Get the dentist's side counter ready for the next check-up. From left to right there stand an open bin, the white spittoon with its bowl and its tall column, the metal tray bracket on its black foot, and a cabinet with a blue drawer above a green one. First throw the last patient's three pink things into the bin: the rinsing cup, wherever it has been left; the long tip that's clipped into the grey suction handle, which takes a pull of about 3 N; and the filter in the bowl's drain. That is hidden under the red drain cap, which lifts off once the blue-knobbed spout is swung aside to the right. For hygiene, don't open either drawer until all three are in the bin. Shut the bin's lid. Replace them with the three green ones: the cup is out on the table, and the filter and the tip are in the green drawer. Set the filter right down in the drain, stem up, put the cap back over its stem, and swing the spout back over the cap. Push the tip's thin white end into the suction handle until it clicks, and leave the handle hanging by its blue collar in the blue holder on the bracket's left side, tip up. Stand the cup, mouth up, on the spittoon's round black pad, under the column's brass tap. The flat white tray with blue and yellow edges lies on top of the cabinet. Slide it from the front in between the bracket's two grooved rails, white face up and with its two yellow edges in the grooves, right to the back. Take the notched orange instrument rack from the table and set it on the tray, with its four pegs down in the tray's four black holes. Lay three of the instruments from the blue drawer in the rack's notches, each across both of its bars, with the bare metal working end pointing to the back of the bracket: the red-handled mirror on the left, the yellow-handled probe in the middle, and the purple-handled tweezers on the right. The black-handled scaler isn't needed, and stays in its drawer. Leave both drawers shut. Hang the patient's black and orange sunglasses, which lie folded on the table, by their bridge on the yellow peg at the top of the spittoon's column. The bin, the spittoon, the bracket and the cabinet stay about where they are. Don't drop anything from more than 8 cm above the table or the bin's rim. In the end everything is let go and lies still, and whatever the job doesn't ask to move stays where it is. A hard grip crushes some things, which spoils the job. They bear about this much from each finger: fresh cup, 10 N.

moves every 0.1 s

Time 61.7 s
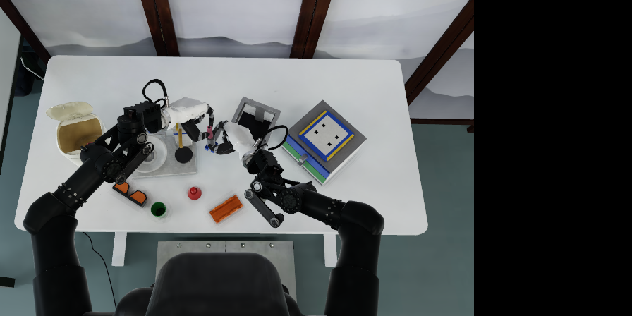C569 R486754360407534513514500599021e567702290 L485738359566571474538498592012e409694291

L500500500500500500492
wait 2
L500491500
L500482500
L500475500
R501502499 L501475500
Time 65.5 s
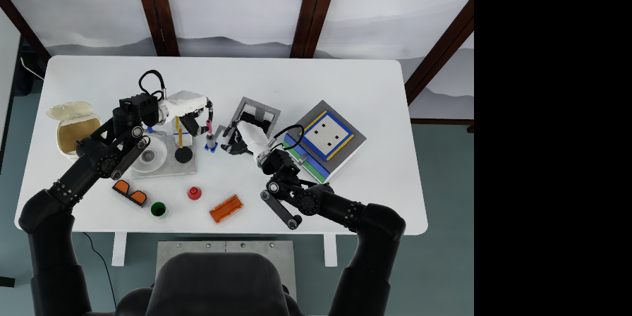C569 R495749358407534513513499599023e576698288 L485730359566571474538498592012e409690292

R501495502
R501498502
R501498502
R501498502
R501498502
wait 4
L493498502503500503492e495496499
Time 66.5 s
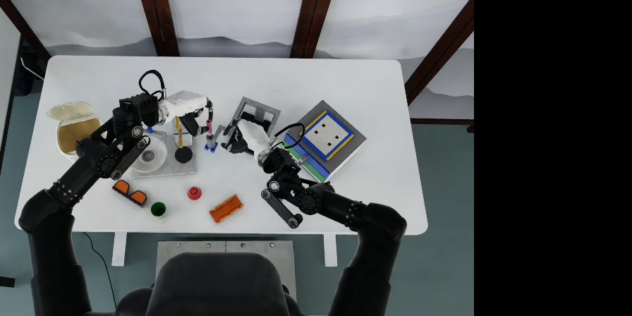C569 R495749359407534513514499599023e577698288 L485729359565571475538498592012e408689291

L475492507511500510492e484487494
L453486511519500518492e472477488
L439482510523499522492e465471482
L438481505522499522492e464470477
L448484499517500518492e471475477
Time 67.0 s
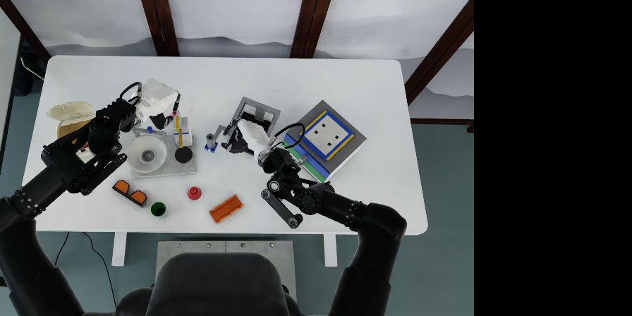C569 R495748359407534513514499599023e577698288 L461721363539592503542480589012e395679284

L466490497511500512492e481485483
L485497498504500505492e492494493
L497500499
hold
hold
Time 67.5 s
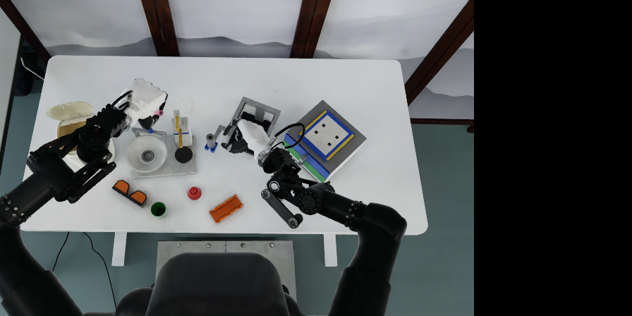C569 R495748359407534513514499599023e577698288 L455719363532594509544477587012e390676280

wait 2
L492505503501498501492e497503498
L471513509504494502492e490510492
L443525513506488503492e480518484
L419533511507484506492e475523475
L406536504508483509492e473522469
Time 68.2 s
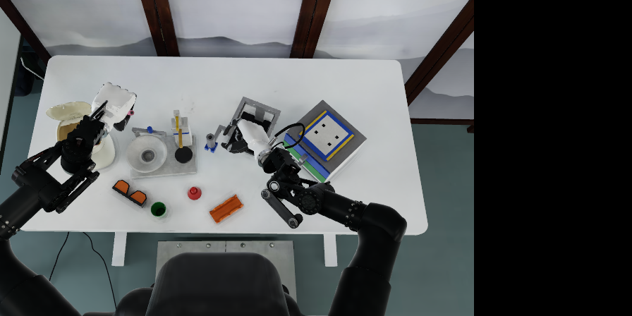C569 R495748359407534513514499599023e577698288 L429729368522595524530470591012e383682273

L406534495508484511492e475518466
L414528488507486512492e479512467
L433520485505490511492e484507472
L459511488503495507492e491503482
L484504495501498502492e496501492
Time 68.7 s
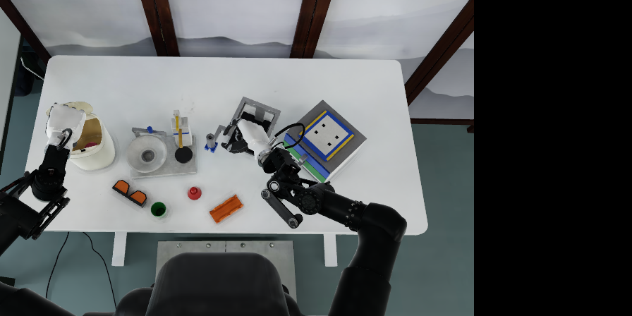C569 R495748359407534513514499599023e577698288 L395740363501594535519466592012e375687261

L497500499
hold
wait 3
L501500500500500500527
L500500500500500500527
L500500500500501500517
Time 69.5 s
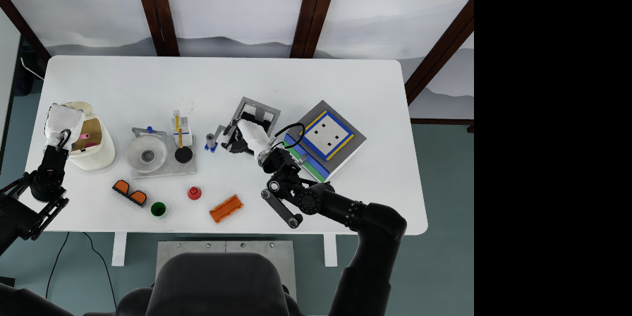C569 R495748359407534513514499599022e577698288 L395740363501594535519465592027e375687260

L501500500500501500505
L499499500
hold
hold
L500497500
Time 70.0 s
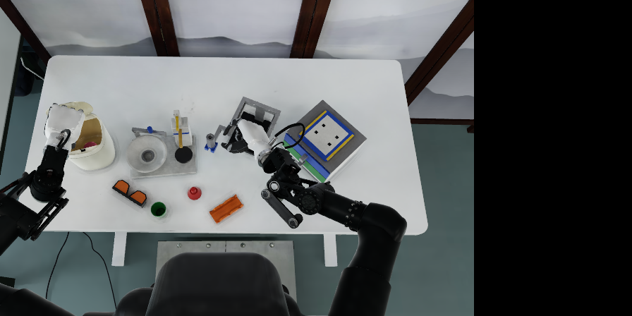C569 R495748359407534513514499599022e577698288 L395740363501594535519466592028e375687260

L500494500
L500485500
L501478500
L501473501
L501474501
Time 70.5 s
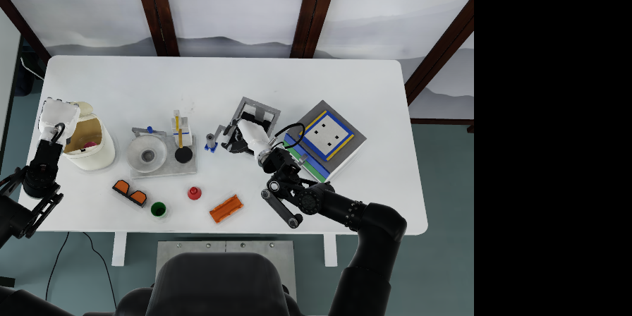C569 R495748359407534513514499599022e577698288 L395731363501594535519466592028e374684259

L501484501
L501494500
hold
hold
hold
L499499503501499499500e501501502
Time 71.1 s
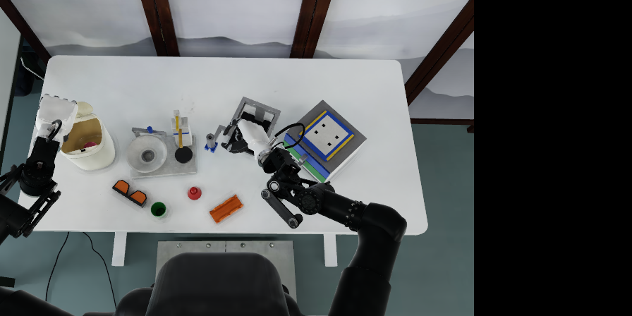C569 R495748359407534513514499599022e577698288 L395728363501594535519465592028e374683259

L496495510502498498500e502503505
L493490520503496495500e505506510
L490485528505494492500e507508515
L487483532506492490500e510510518
L486483535506491488500e512511520
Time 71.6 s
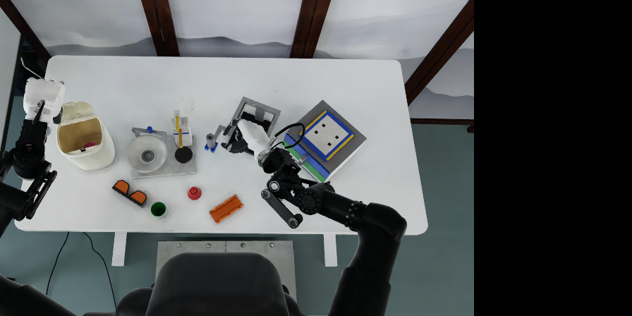C569 R495748359407534513514499599022e577698288 L389722375508590542504457590028e377686265

L485485535506490485500e515511522
L484489533505490484500e516511522
L484494529504490484500e518511522
L486499525504490483500e518511520
L488505520503491483500e518510518
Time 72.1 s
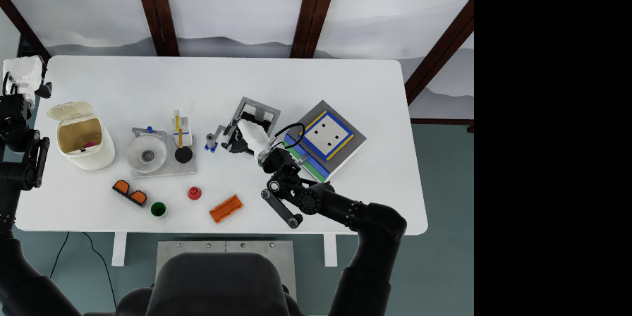C569 R495748359407534513514499599022e577698288 L380718389524582552475453585028e385691275

L491509516502492485500e517508516
L494510512501493487500e515506514
L498510508500495490500e512505510
L500507505500497494500e508503506
L501503502e503501503
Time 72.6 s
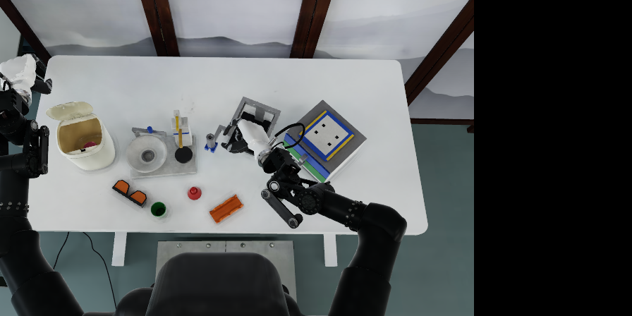C569 R495748359407534513514499599022e577698288 L377723394533576556459458581029e391694280

hold
hold
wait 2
L501507501
L501515501
L500522499
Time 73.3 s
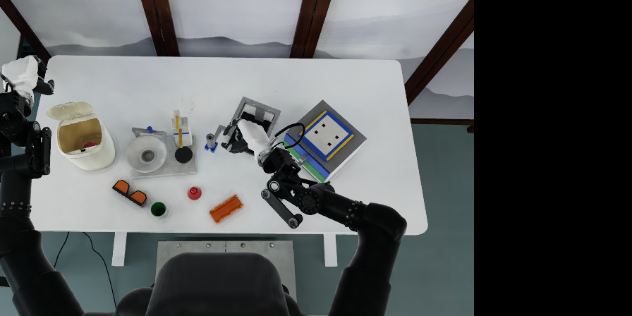C569 R495748359407534513514499599022e577698288 L377726394533575557459458581029e391695280

L500522499
L503513489
L506504480
L505497476
L504497475
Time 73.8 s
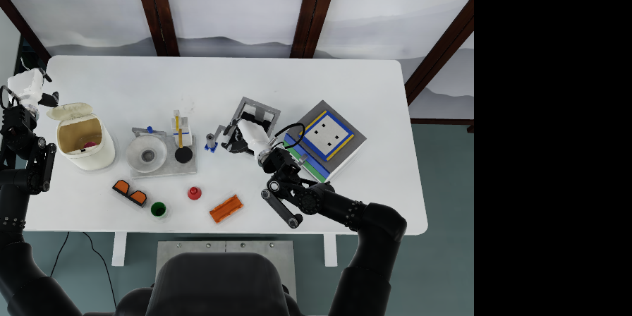C569 R495748359407534513514499599022e577698288 L380729387533576556459458581029e385699273

L504500478
L504503481
L504504482
L504504481
L503506482
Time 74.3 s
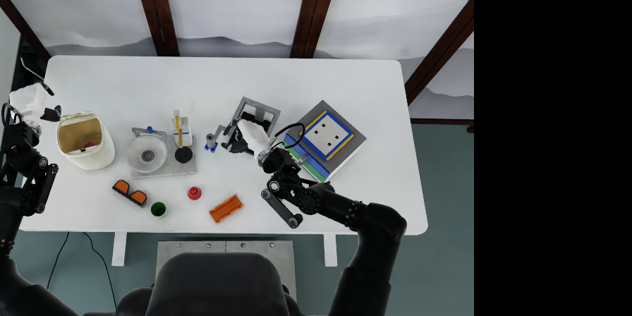C569 R495748359407534513514499599022e577698288 L383731377533576556459458581029e379700264

L503509483
L503510484
L503510484
L503511485
L502513486
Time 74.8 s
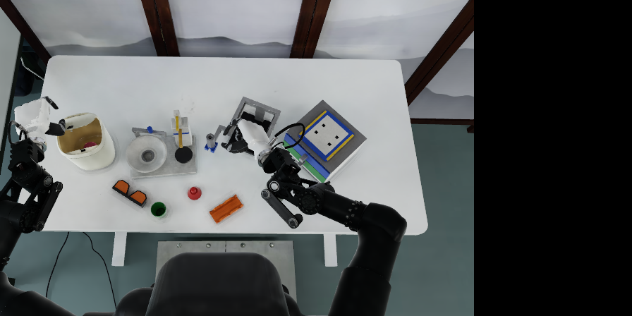C569 R495748359407534513514499599022e577698288 L385736369533576556459458581029e376701258

L502514486
L502514486
L502515487
L502516488
L502517488
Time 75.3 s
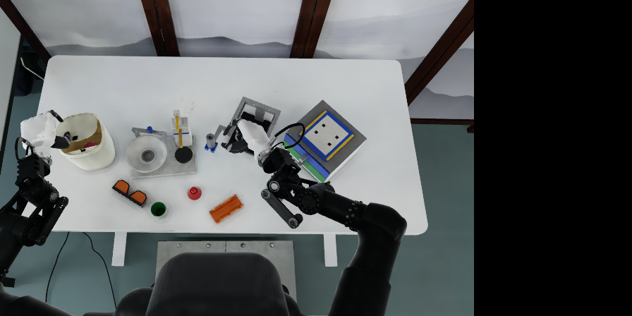C569 R495748359407534513514499599022e577698288 L386742363533575557459458581029e375702253

L502517488
L502519490
L501522492
L501518495
L501511498
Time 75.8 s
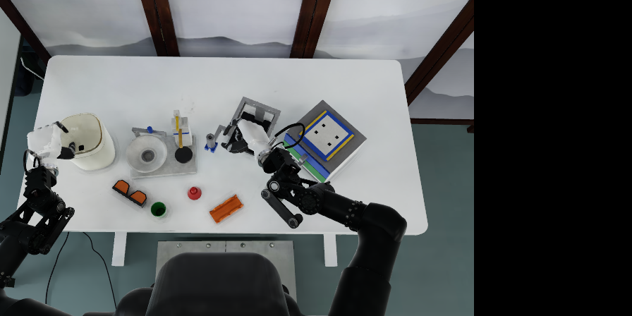C569 R495748359407534513514499599022e577698288 L387750360533576556459458581029e375705251

L500506500
L500507499
L500505499e502507498
L501504499e502506498
L501497499
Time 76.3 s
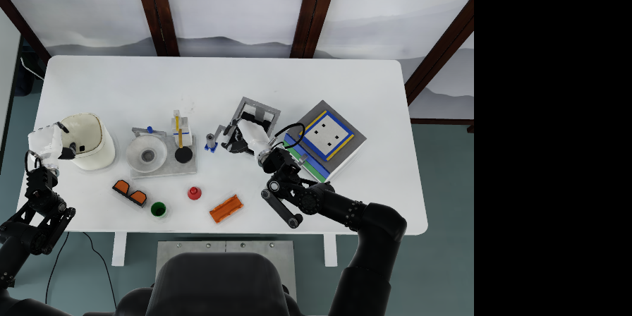C569 R495748359407534513514499599022e577698288 L387751360533576556459458581029e375706251

L500491498
L500485499
L499483501
L499486501500500501482
L499488500500500501482
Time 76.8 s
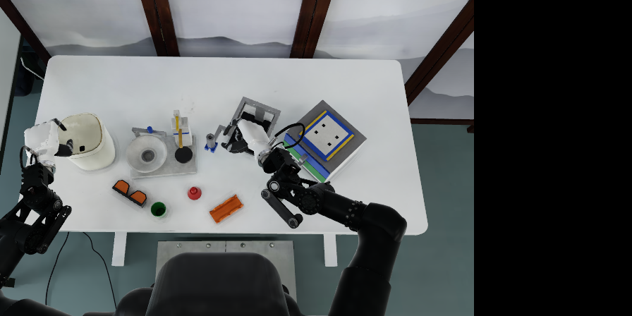C569 R495748359407534513514499599022e577698288 L387745360533576556459458581020e374703250

L499493500500500500491
L499497500
hold
hold
R498502497500498499500e500500500
R494508490501493494500e498498502
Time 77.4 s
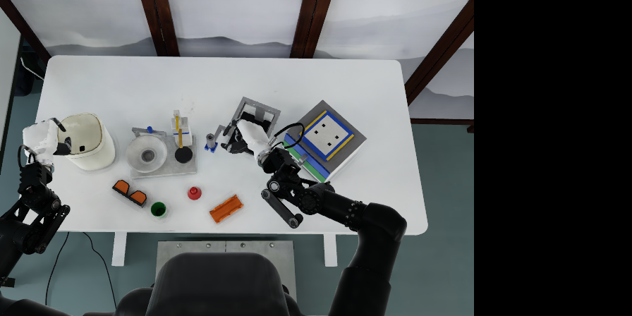C569 R495749358407536511511499599022e576697288 L387744360533576556459458581015e374702250

R490518481503486487500e495495504
R486525472504480481500e491492506
R489532466505475475500e488490508
R497538463506471470500e486488509
R509541464507469466500e485486509
